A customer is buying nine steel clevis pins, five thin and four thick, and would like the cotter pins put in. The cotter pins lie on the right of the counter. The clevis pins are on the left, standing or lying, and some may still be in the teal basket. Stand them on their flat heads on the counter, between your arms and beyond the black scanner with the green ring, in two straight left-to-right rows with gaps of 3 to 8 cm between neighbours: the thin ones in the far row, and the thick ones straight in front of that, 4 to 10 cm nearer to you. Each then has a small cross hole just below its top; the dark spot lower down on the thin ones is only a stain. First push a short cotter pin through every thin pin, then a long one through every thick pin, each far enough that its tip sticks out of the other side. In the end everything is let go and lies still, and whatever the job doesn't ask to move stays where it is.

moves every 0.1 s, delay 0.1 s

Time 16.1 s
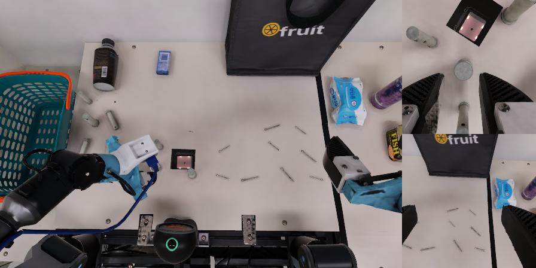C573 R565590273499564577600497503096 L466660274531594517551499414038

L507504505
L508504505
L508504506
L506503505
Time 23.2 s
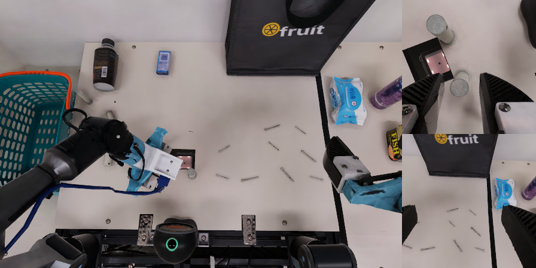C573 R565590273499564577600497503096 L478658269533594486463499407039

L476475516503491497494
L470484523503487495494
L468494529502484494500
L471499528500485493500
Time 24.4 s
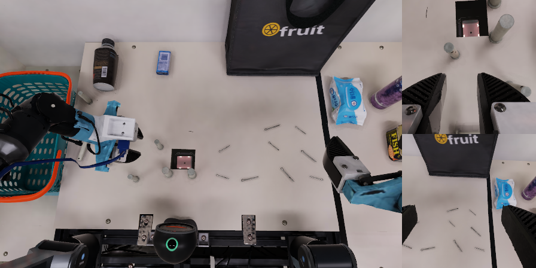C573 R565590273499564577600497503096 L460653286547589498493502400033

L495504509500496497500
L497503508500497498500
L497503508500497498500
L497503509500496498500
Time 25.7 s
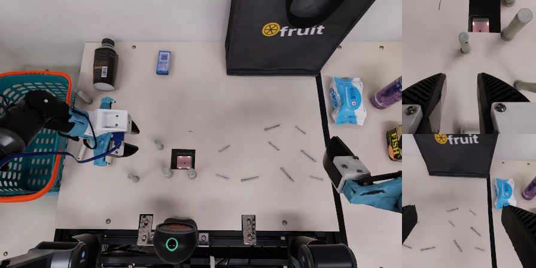C573 R565590273499564577600497503096 L457655290550587501501501400033

hold
hold
L508504499
L516508499
L523511499
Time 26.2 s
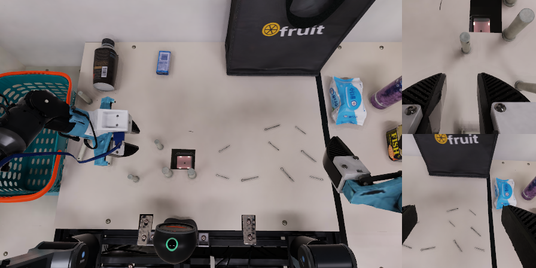C573 R565590273499564577600497503096 L458655290550587502501501400033

L525511499
L522509499
L518507500
L515506500
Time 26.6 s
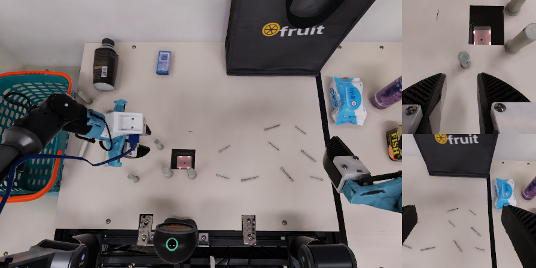C573 R565590273499564577600497503096 L465659290550587502500502400033

L513505499
L512504499
L509503499
L508503499
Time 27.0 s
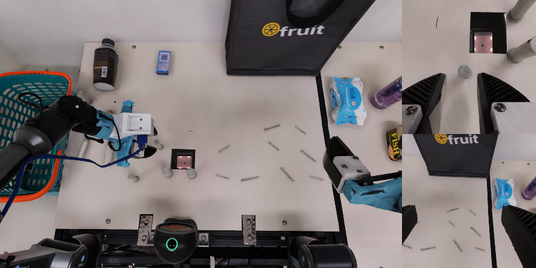C573 R565590273499564577600497503096 L468660291550587502500502400033

L509503499
L509503499
L507502498
L504501499
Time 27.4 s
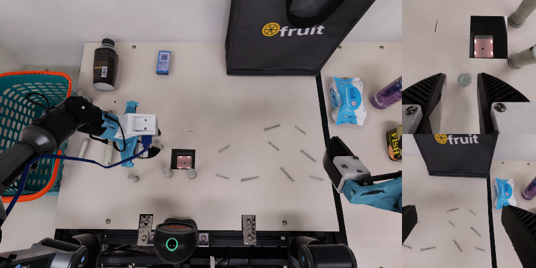C573 R565590273499564577600497503096 L471661291550587502500502400033

L503500499
L502500498
L502500498
L502500499
hold
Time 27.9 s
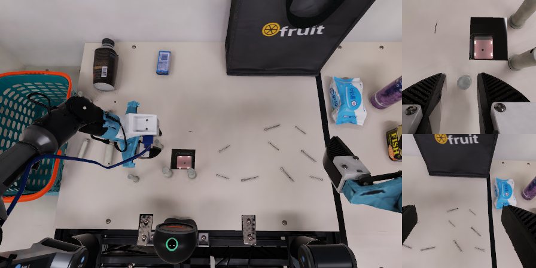C573 R565590273499564577600497503096 L471661291550587502500502400033

hold
hold
hold
hold
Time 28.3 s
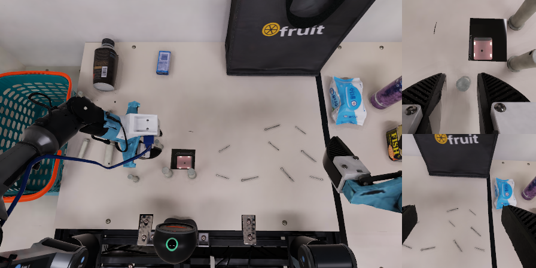C573 R565590273499564577600497503096 L471661290550587501501501400033

L500500500500501500467
L500500500500501500467
L500500500500501500481
L500499500500501500488
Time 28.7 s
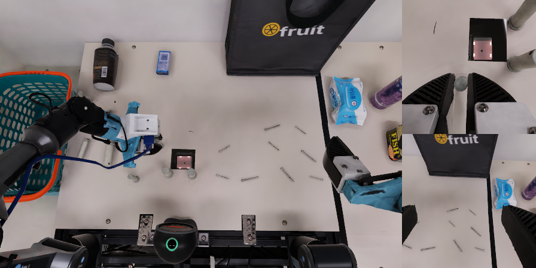C573 R565590273499564577600497503096 L472661290550587501501501400013

L500499500500501500488
L500499500500501500488
L500490500
L500480499
L503474500500497500490
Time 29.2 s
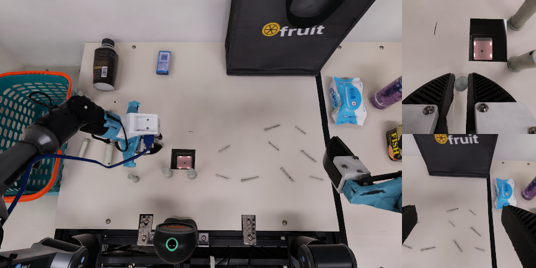C573 R565590273499564577600497503096 L472661291550587501500501400013

L507471500501494501490
L515474502501489501490
L521479503501485501490
L525486505501482500490
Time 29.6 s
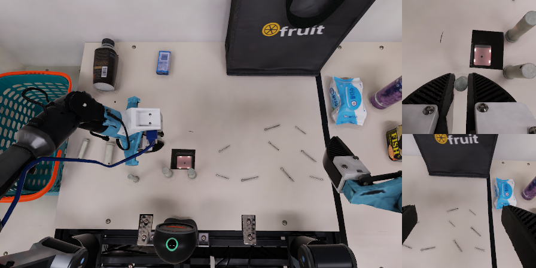C573 R565590273499564577600497503096 L475654290548587503507499400013

L526491510503480499490
L524498512504480497490
L520503511504483497490
L513504508503488497490
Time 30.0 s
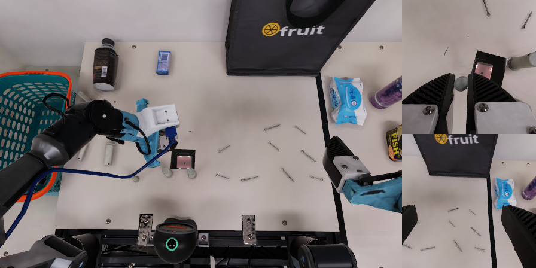C573 R565590273499564577600497503096 L483654292547588511525499403013

L507506506502492498490
L504509504501495498490
L502510503501497499490
L502510502
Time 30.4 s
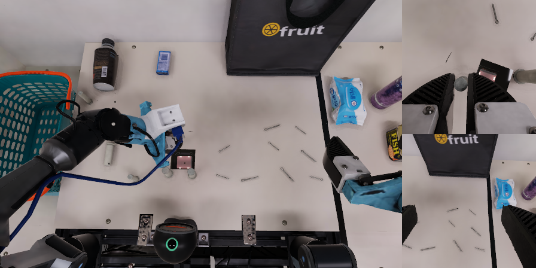C573 R565590273499564577600497503096 L486656293547587516533500405013

L502506503
L502506503
L501506503
L501507503
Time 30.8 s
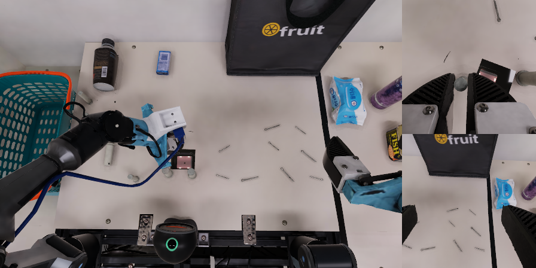C573 R565590273499564577600497503096 L486659293547587516533500406013

L501505502
L500502502
L500500502
L500499503
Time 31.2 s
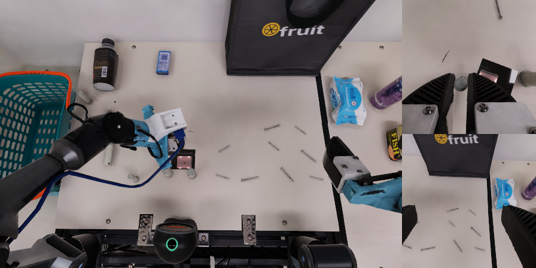C573 R565590273499564577600497503096 L486661293547587516533500406013

L500499503
L500499503
L500499502
hold
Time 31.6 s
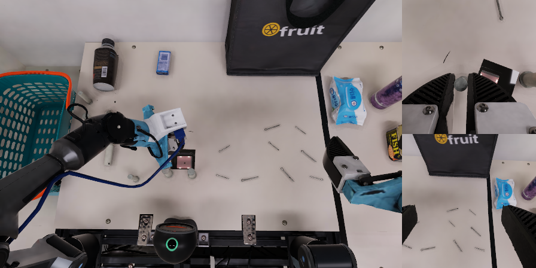C573 R565590273499564577600497503096 L486661293547587517534500406013

hold
hold
hold
L500499500500499500521
L500499500500500500521
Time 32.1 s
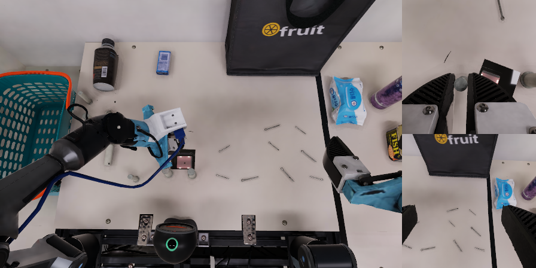C573 R565590273499564577600497503096 L486661293547586517534501406014

L500499500500500500516
hold
hold
hold
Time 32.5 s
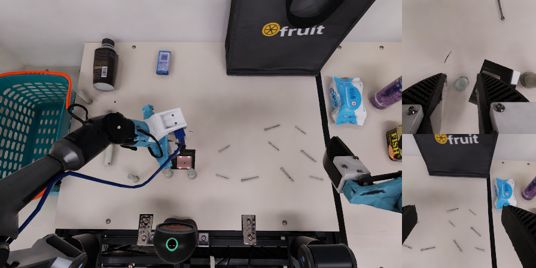C573 R565590273499564577600497503096 L486661293547586518534501406032

hold
L497489499
L493479497
L483470493
L474466488499502502500
L465475485499503503500
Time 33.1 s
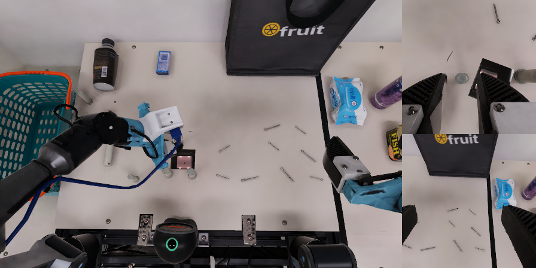C573 R565590273499564577600497503096 L484654292548586518533502406032

L460484482499505505500
L458491479498506505500
L457498477498507506500
L458501475498507506500
